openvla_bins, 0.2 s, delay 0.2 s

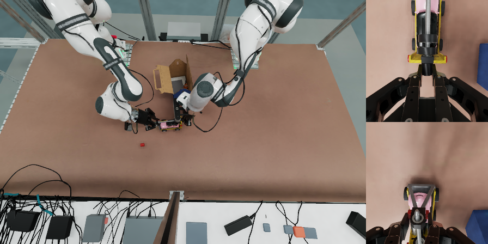R -157 1 876, 53 22 82, -11 -94 32, 32. L 7 -15 878, -24 32 92, -12 -95 30, 20. Camera 932, 1 -32 -95

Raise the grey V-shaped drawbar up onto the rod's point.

128 127 128 128 128 128 0 128 128 128 128 128 128 0
